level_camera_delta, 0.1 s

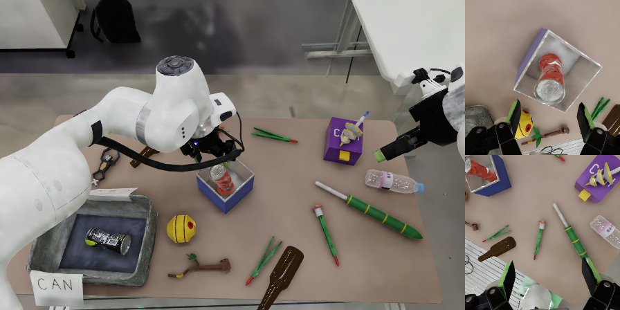R 339 604 376, -29 94 18, 83 15 53, 88. L -48 779 441, 17 99 -4, 96 -17 -24, 77. Camera 952, 0 86 51, 100 0 0

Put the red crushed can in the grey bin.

R500500500500500500500 L503516499500500500499
